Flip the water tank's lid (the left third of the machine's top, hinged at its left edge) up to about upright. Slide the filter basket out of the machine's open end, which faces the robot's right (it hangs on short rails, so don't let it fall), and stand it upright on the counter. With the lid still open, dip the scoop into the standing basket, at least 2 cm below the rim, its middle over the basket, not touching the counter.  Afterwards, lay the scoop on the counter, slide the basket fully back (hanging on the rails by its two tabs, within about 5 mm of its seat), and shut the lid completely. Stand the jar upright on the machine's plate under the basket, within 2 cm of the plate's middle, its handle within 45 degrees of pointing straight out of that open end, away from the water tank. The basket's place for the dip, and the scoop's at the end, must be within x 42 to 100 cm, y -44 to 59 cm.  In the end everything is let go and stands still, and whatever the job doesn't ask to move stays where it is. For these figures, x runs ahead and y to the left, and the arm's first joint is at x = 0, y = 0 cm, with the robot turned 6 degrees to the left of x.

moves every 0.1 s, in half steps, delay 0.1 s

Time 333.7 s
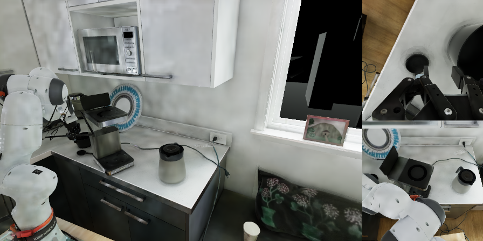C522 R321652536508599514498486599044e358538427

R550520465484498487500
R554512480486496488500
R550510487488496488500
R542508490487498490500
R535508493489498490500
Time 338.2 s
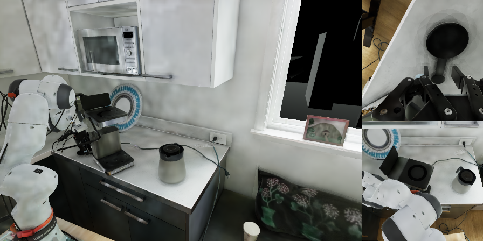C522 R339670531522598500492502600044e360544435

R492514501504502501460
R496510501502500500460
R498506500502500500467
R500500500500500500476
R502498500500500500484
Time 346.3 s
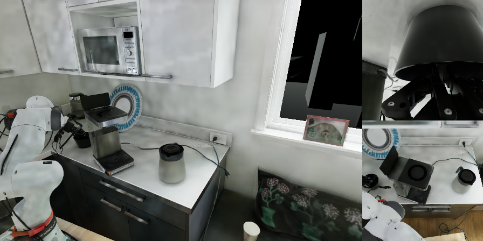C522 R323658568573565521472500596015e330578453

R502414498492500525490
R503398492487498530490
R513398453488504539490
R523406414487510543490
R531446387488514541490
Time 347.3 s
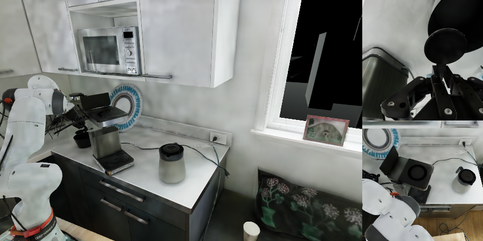C522 R331640553550587507487499599015e346553442

R523566400499518534490
R520548418500514528490
R520550422500516528490
R516554421499518530490
R512560419501520535490
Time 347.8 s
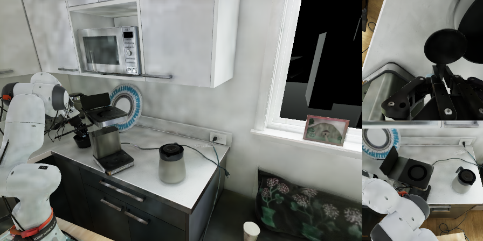C522 R335651543536593501497500600015e352547438

R513566427501518531490
R511564439502516525490
R506556448503512519490
R496534461502508514490
R493526469502506510490
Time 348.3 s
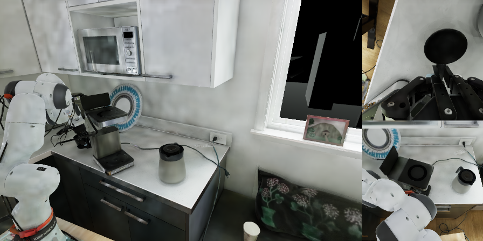C522 R338664535525597497504502600015e356545436

R491522478503504509490
R491524482505504509490
R492526485505504509490
R496528487503504507490
R498524488503504507490
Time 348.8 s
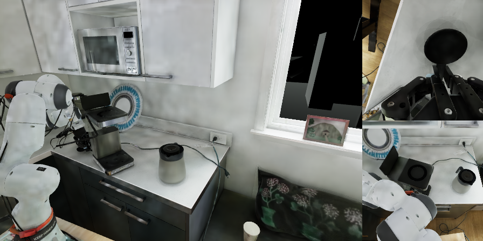C522 R337667534524597497505502600015e356546436

R500522490503504505490
R499522492505504505490
R499520492505502505490
R499516492505502505490
R501510492
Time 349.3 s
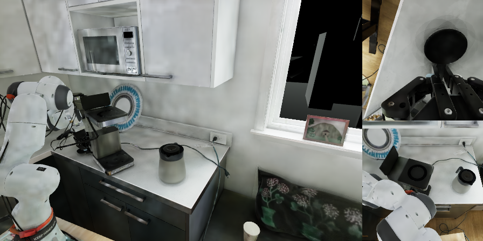C522 R337671533523597497506502600015e356547438

R501506494
R501504494
R501504494
R501504492
R501502492
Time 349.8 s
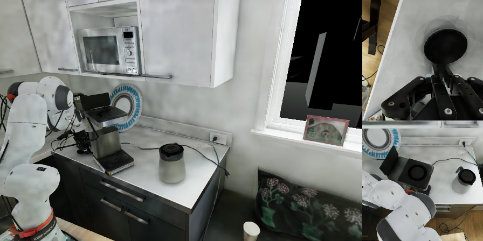C522 R336672534522598498506501600015e356547438

R503498490
R503498490
R503498490
R501498492
R501498496
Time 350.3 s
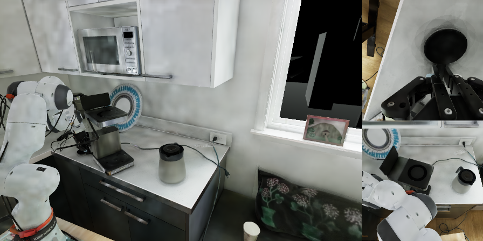C522 R337672533521598499506500600015e357546437

hold
hold
hold
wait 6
R498496502498500500514
R498494502498500500506
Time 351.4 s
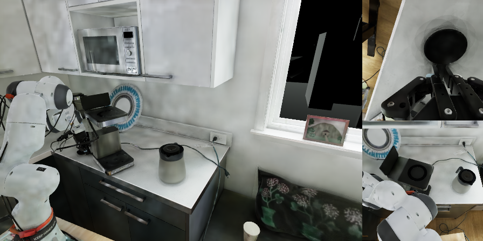C522 R337672532521598499506500600015e356545436

R494474501498500500517
R491456503498500500511
R475426506504500503511
R458402508505498507500
R430392524518496515507
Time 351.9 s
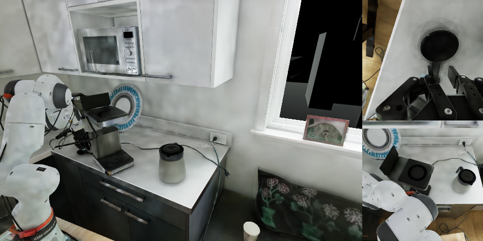C522 R334665535520598502507496600033e356543433

R409390539527492522505
R400394558534490527505
R401402568538490530500
R434438547525492522500
R466470523512494512500
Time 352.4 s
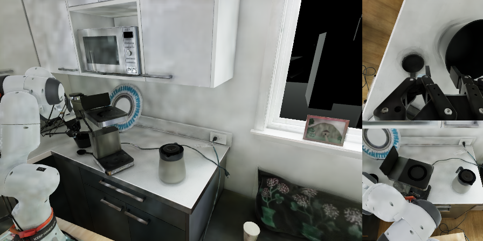C522 R316644545505597523506477597039e354538427

R491496509503494507500
R497506504501496504500
R498508502
R498508500
R498508500
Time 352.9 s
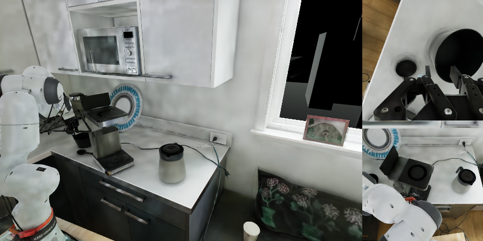C522 R315642546503597525505475597039e354538426

R498506500
R498504500
hold
hold
hold
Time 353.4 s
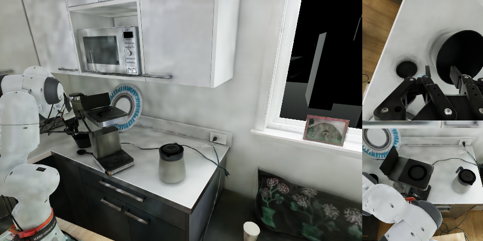C522 R315643546502597525504475597039e354538427

hold
R501516508
R502530514
R501544520500498500500
R504550525
R505540523
R505532523
R503524523
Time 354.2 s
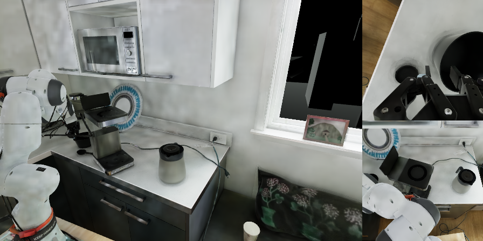C522 R315651547499597524504476597039e355540430

R503514523
R503514523503498494500
R503514523503498494500
R501514522503500494500
R501516522
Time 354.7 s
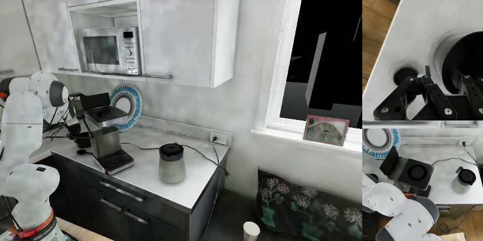C522 R315654547499597524504476597039e355542432

R501518522
R501518522
R501512520
R501506520
R501502518
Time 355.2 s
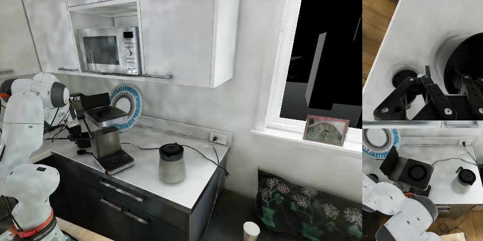C522 R315657548499597523503477597039e355543433

R501500518503502494500
R501498518503502494460
R501500518503502494460
R500500514503502496462
R499502510500502498472
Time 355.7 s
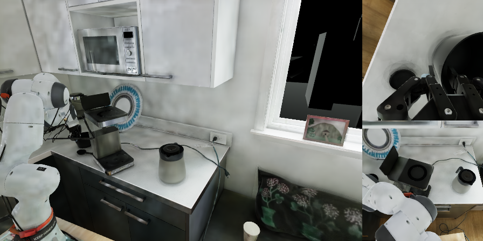C522 R315657550501597525503475597019e355543434

R501502504500502498480
R502500500498502498490
R502500498498500500495
R503500496498500500495
R503500494498500500495
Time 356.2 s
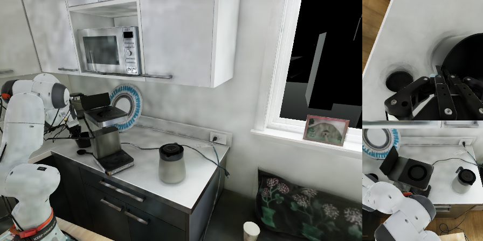C522 R315657551501597525503474597005e354544435

R503500494
R503500494
R503500494
R503500494
R501500496
R501500496
R501500496
R501500496
R501500496
R501500496
R501500496
R501500496
R501500496
R501500496
R501500496
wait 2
R499472496
R499446496
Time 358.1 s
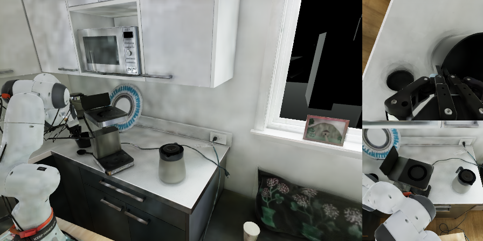C522 R315657550501597524504476597005e355543433

R507426467500492500495
R513414441504484501495
R520420418504480499495
R529432401504480499495
R532444396505480497495
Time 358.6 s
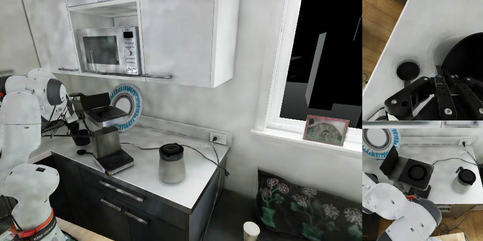C522 R316647541498598522496478597005e355537425

R526458419507484497495
R528462423508484499495
R530462424510484500495
R532460420512482502495
R529462440512486500495
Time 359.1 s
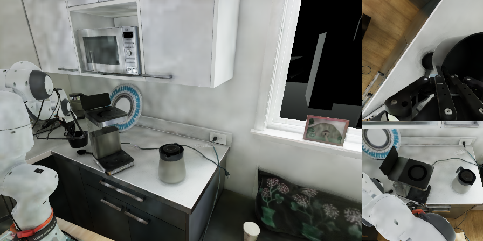C522 R321642525496598519485481597005e354530409

R532460436514486500495
R534458434514484500495
R537458427514482500495
R537460445514486498495
R541460443514486498495
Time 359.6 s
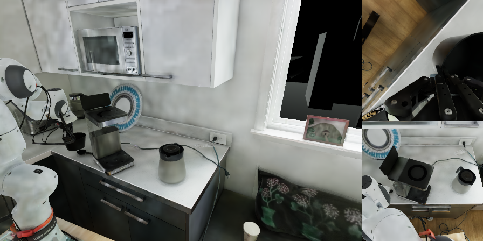C522 R326639511493598519475480595005e351526393

R543460440512486498495
R547460430512484500495
R537462443510488500495
R540460437510488500495
R540460433508486499495
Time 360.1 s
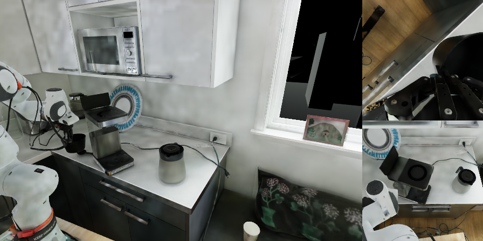C522 R333636499492598520467478592005e350526377

R546460426508484499495
R537464443508488501495
R541464442510488501495
R543464440510486501495
R553464433508484501495
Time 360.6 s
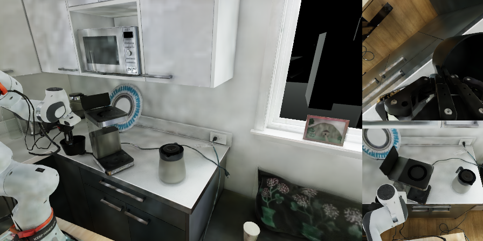C522 R341633487490598519459478589005e350528362

R542466448508488501495
R546466448510488501495
R550466447510486501495
R560468440508484501495
R549470455508488499495
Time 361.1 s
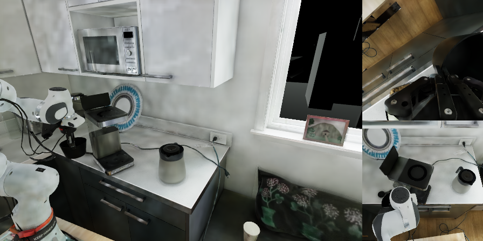C522 R350630475487597518452478585005e351532349

R559470456509488497495
R570470454509488495495
R584470450509486495495
R575474461509490495495
R580472466509490495495
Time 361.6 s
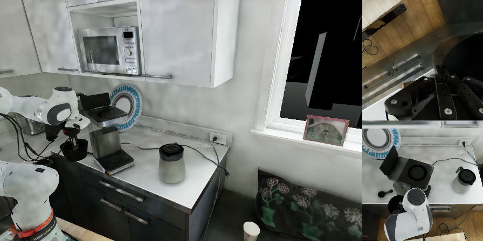C522 R360628465484597518445476580005e350538338

R586472468507490495495
R596472468507488495495
R582474478505490495495
R586474481505490495495
R592472482505490493495
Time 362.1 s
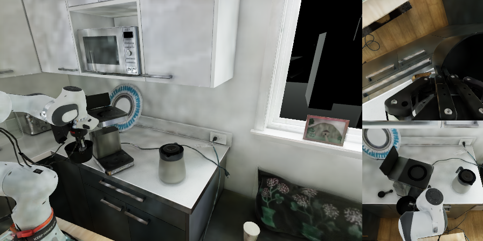C522 R372626458482597518439475575005e349542333

R606468480505488495495
R593468488505492495495
R597464499503492494495e506480527
R604462510501492494495
R617462518499490494495
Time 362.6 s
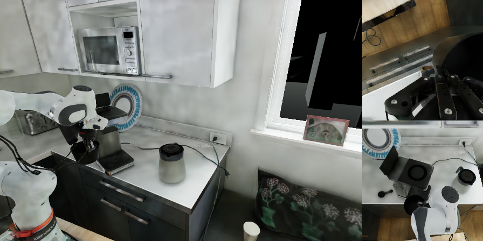C522 R384623454481596519434473570005e349542333

R602468520499492494495
R608470524497492493495
R613470527497492493495
R623468529497490493495
R608472524497492493495
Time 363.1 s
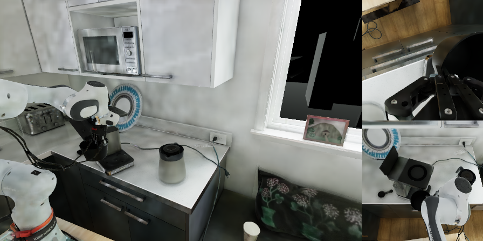C522 R398619456480596519430472565005e352537340

R606470536495492493495
R602468550495492493495
R606462563495492493495
R591468554495494493495
R590464560495494493495
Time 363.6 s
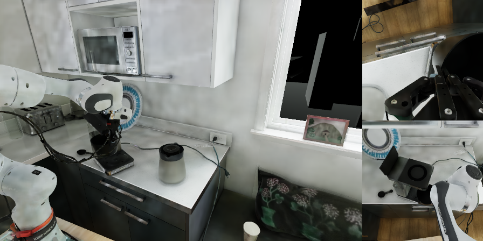C522 R411615462479596518426472561005e358531351

R586462562497494495495
R578460558499494496495
R556452559
R534446558
R514440557
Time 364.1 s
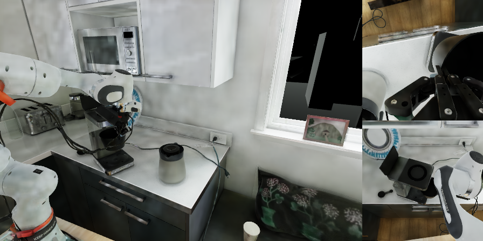C522 R419610469479596516423473558005e363528361

R502434555
R506448543
R513464532499506496495
R518478525499508496495
R521482521499508496495
